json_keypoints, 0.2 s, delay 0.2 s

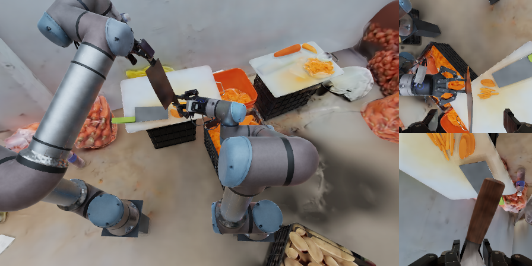R 473 71 656, 39 87 -30, -91 33 -23, 33. L 467 166 879, 4 -37 -93, 39 86 -32, 88. Camera -119 -47 1441, 48 1 -88, 3 -100 1
{"right": {"points": [425.9, -32.8, 692.8, 497.4, 62.5, 662.5, 448.5, 80.3, 650.3]}, "left": {"points": [462.4, 210.1, 991.0, 488.2, 212.6, 862.0, 446.3, 119.8, 896.8]}}

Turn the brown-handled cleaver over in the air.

{"right": {"points": [425.9, -32.8, 692.8, 482.0, 68.1, 658.7, 463.7, 74.8, 654.1]}, "left": {"points": [467.7, 203.2, 969.0, 481.8, 182.9, 848.3, 459.9, 134.9, 866.7]}}
